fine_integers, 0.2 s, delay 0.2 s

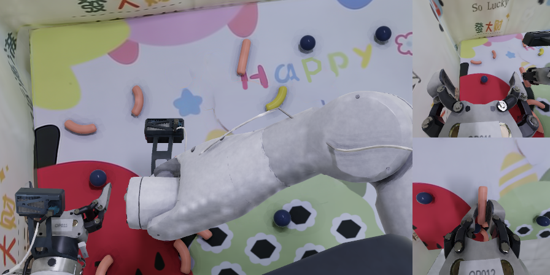R 363 70 72, 39 -9 -92, -15 -99 3, 18. L 356 248 183, 95 -14 -26, -15 -99 -2, 126. Camera 116 50 1042, 31 -5 -95, -15 -99 0
36318,6962,7218,30103,-2228,6276,1773,35553,24767,18266,24312,-1990,18564,12620

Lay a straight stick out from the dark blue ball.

33372,7621,4496,29311,-5634,6487,380,35553,24767,18266,24312,-1990,18564,12620
